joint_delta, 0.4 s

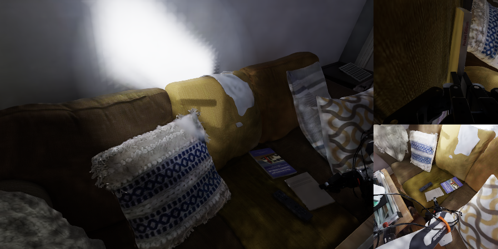R joints -94 91 29 -90 7 117 -60, 323 -222 207, 36 86 -35, 14 32 94, 8. Camera 71 738 999, 69 -45 -56, -50 -86 8

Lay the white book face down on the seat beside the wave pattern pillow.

R498497500498499501500492
